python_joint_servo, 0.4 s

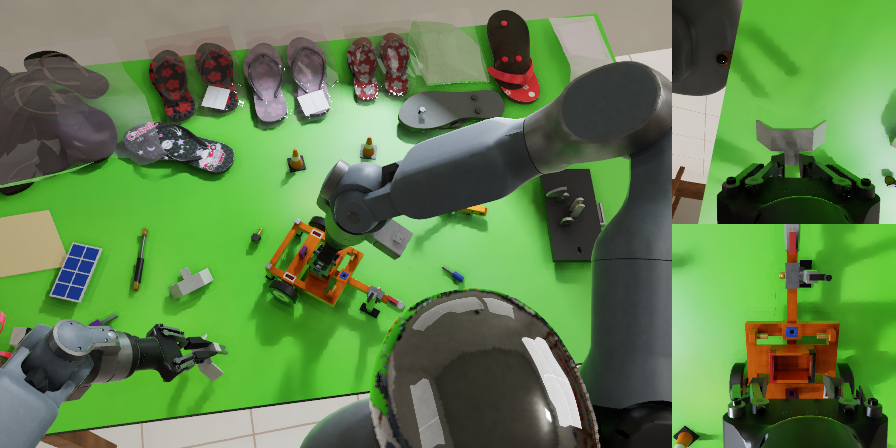R joints -130 -76 79 101 -46 33 -23, 438 37 98, 16 19 -97, -77 64 0, 61. L joints -24 1 88 -110 138 -5 -41, 316 255 71, 16 -63 -76, 96 28 -4, 16. Camera -38 104 1206, 43 -8 -90, -18 -98 0
right.servo_j([-2.273, -1.330, 1.381, 1.762, -0.810, 0.579, -0.399])
right.gripper.move(0.061)
left.servo_j([-0.416, 0.018, 1.532, -1.928, 2.414, -0.088, -0.723])
left.gripper.move(0.016)

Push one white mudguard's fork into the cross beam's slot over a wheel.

right.servo_j([-2.201, -1.242, 1.362, 1.871, -0.832, 0.518, -0.398])
right.gripper.move(0.028)
left.servo_j([-0.470, -0.109, 1.477, -1.936, 2.252, -0.340, -0.704])
left.gripper.move(0.000)
